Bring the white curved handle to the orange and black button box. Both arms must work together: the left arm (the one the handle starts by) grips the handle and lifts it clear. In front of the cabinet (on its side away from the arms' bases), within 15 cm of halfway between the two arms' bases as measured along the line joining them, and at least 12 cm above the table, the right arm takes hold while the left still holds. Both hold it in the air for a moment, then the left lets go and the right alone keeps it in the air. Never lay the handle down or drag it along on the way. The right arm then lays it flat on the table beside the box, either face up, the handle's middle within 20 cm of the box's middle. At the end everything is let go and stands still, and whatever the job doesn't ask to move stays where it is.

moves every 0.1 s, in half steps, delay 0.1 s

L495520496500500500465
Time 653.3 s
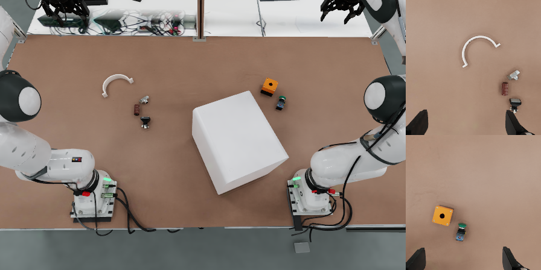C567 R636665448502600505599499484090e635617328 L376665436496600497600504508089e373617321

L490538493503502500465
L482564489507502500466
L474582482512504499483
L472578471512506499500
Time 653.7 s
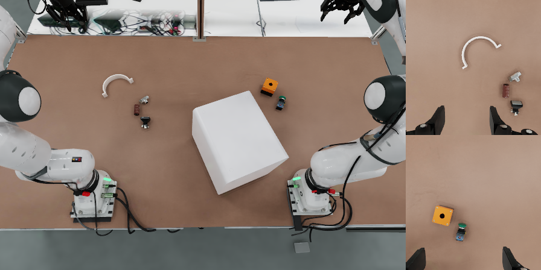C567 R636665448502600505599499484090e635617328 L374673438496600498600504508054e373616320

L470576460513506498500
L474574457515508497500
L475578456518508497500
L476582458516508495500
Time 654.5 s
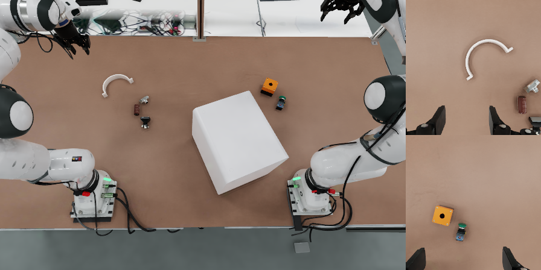C567 R636665448502600505599499484090e635617328 L366700433497600509600503502054e373615308

L480580465518508497500
L481580467516508495500
L481580467518508494500
L479576471518506494500
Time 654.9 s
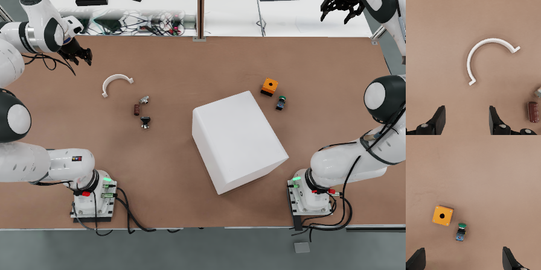C567 R636665448502600505599499484090e635617328 L363713431498599515600502499054e373615305

L480576473518506497500
L479576475518506497500
L482576479518508497500
L481580484516508495500
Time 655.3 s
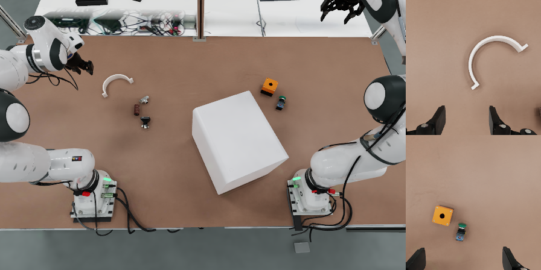C567 R636665448502600505599499484090e635617328 L360727428500598522600501496054e372615305

L480586490515508497500
L482590496515506497500
L486588505513506498500
L493578510510506500500
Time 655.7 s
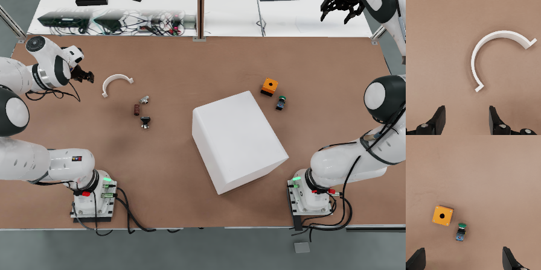C567 R636665448502600505599499484090e635617328 L356741426502596530600500493054e371615310

L495566514507504500500
L498550514507504500500
L497538512507504500500
L497528512506502501500
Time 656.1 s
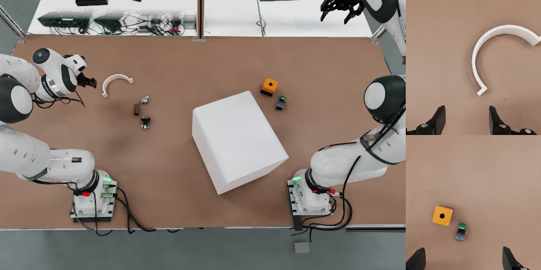C567 R636665448502600505599499484090e635617328 L355750427503595532600500491054e370616318

L498522511
L499518513
L501516514
L500516517
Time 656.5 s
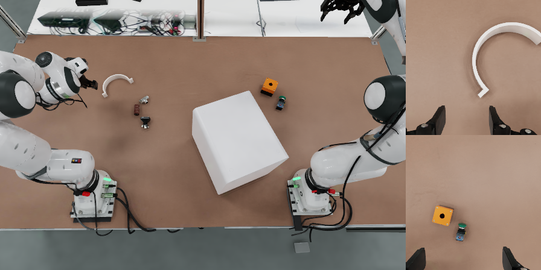C567 R636665448502600505599499484090e635617328 L355754427503595532600500491054e370617322

L500516520
L497512520
L499506518
L497502517
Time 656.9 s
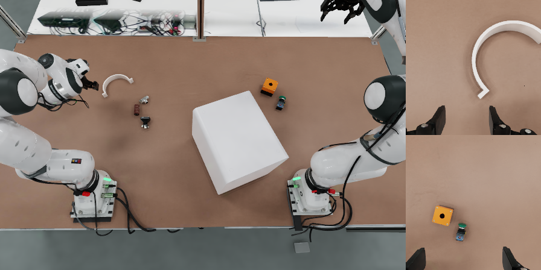C567 R636665448502600505599499484090e635617328 L355756428503595532600500491054e370617324

L499498516
L501498514
L501498514
L500498510
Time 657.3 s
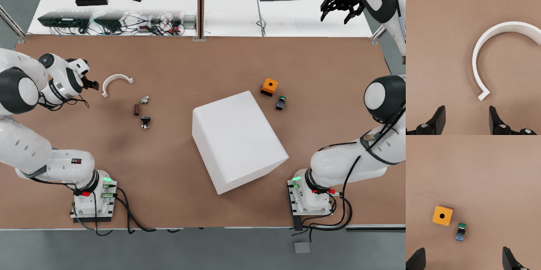C567 R636665448502600505599499484090e635617328 L355756429503594533600500491054e370618325

L499500508
L498500504
hold
hold
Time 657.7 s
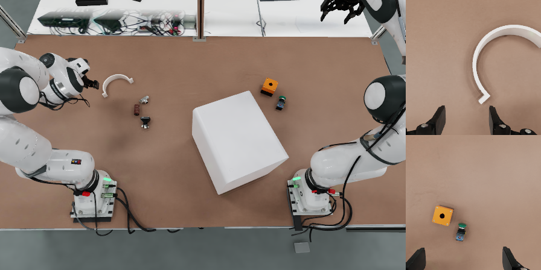C567 R636665448502600505599499484090e635617328 L355756430503594534600500491054e370618326

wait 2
L505514516
L509526536
L513546555
L518564571
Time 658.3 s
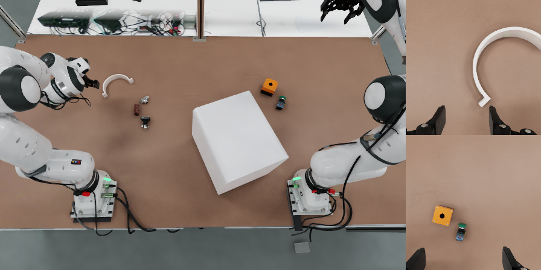C567 R636665448502600505599499484090e635617328 L355758432503594534600500491054e371619330

L516562565
L515568564
L510564557500500497500
L507552547
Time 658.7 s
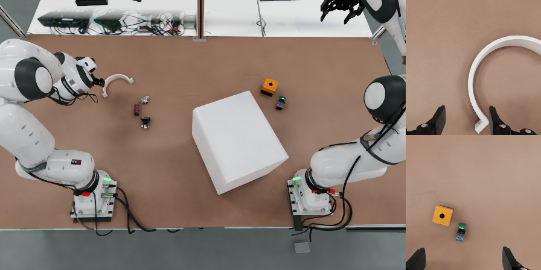C567 R636665448502600505599499484090e635617328 L358766440503594534600501491054e371624341

L504546539
L501538532
L500530527
L502524523
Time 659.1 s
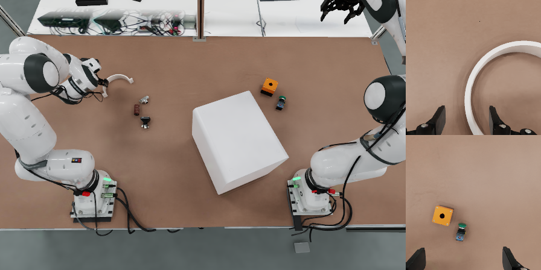C567 R636665448502600505599499484090e635617328 L358774446503594534600500491054e370630350

L503520518
L503516515
L502516513
L502514513
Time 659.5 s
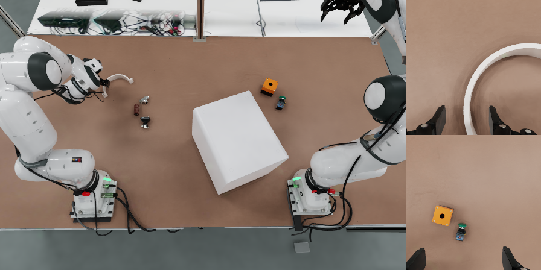C567 R636665448502600505599499484090e635617328 L359777448503594534600500491054e370632354

L501512512
L503512510
L503506508
L502502506
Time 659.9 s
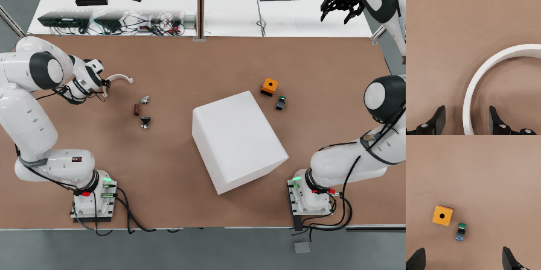C567 R636665448502600505599499484090e635617328 L359779449503594534600500491054e369634355

L501500504
L502498503
L502496503502500499460
L502496503502500499460
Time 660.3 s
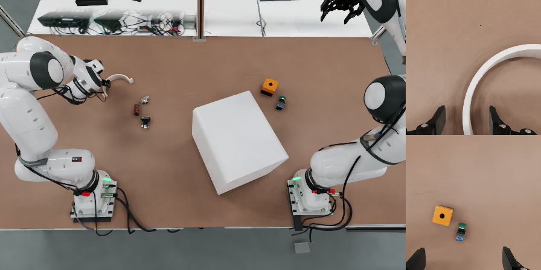C567 R636665448502600505599499484090e635617328 L359780449503594534600500491054e369634356

L501498502502500499460
L500498500499500498462
L499498498499500498478
L500500500500500500486
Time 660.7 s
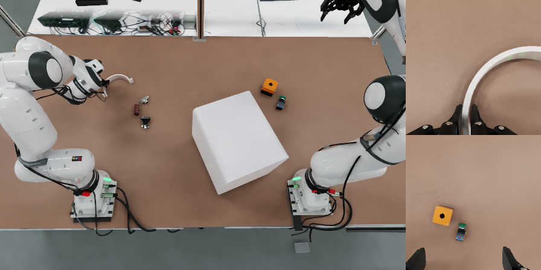C567 R636665448502600505599499484090e635617328 L359779449503594534600500491010e368634356

L502500499500500500490
L502500499500500500490
L502500499500500500490
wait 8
R479506498498504501465 L502476499
R456512498498506501465 L505452496
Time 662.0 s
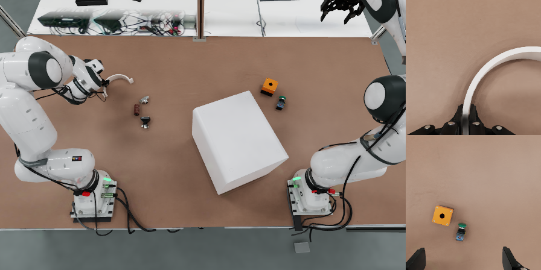C567 R636665448502600505599499484089e635617328 L359779449504594534600500491010e369634355

R431520494496516505466 L516426495
R412524492495524506483 L530402490
R410526492494528509500 L544390482
R410526492495530511500 L559392469
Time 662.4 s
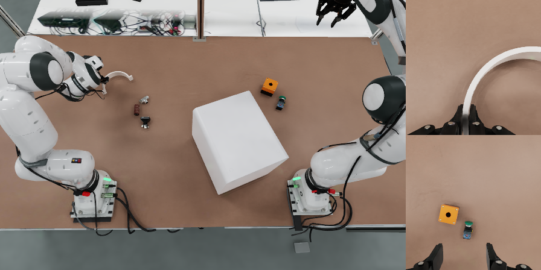C567 R628667448502600504597499477055e634617328 L360773452503594535600501490010e372631352

R412526492494532512500 L566400459496496498490
R414524491494532512500 L572410452496494498490
R434518494495526511500 L556432454495494496490
R432518495495526511500 L560442453496494495490
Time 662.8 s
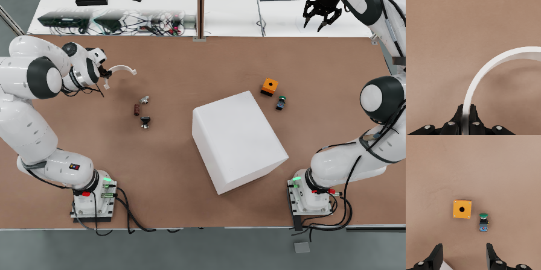C567 R615671446497600500593503462055e632618329 L371758450502594535600501491010e377624342

R426520494495528511500 L564446455498496497490
R416522494495532511500 L574444456496494498490
R430520496497526510500 L562452459496496498490
R429520495497526510500 L566454459498494497490
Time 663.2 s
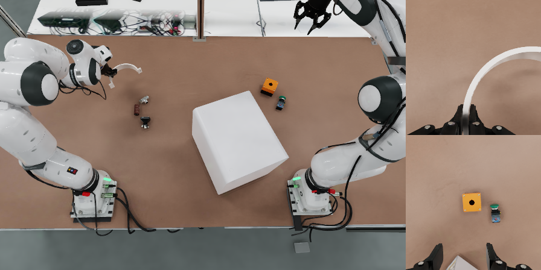C567 R605674445493600498587505450055e631618330 L381753448502594535600501493010e378621335

R426520494495528511500 L568456458498494497490
R419522495494532512500 L578456455498494497490
R432518495495524511500 L562460459498494497490
R430520496497526510500 L565462460498494497490
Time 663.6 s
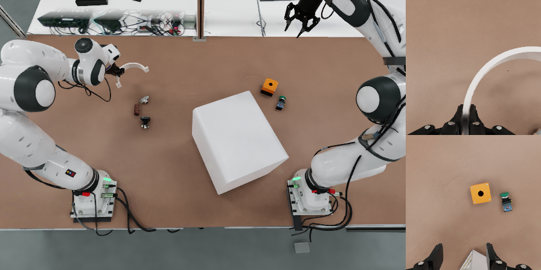C567 R596677445489599497579506440055e630619331 L392749445502594535600500494010e378620331

R428522496495528511500 L568464458497494500490
R418524493495532511500 L580464456497494500490
R431518494495526511500 L566468462
R429520495495526511500 L567468463
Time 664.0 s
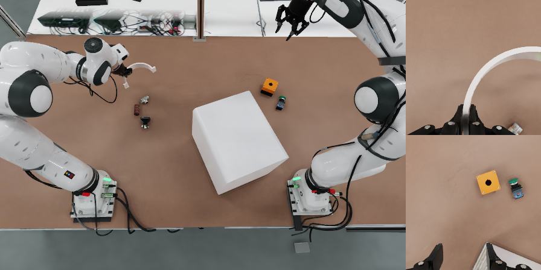C567 R588679444486599496572508431055e629619332 L401746442501594535600500495010e378619328

R426520494495528511500 L568468465497494500490
R418524493494532512500 L577466463497492500490
R432520492494526509500 L562468469498494501490
R431520494494526509500 L565468474498494501490
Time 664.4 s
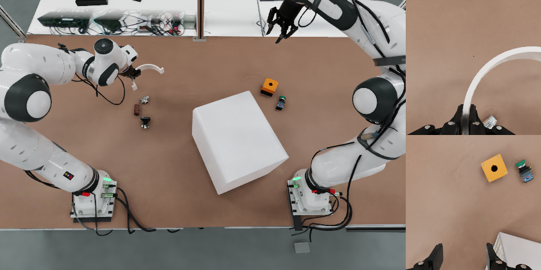C567 R578682444481598496562509422055e628619332 L413744438502594534600499497010e379618326

R428522493495528511500 L567468476500494503490
R418524493494532512500 L575468474500492503490
R432520492494526509500 L562472479501494502490
R432520492494526509500 L565472480501494502490
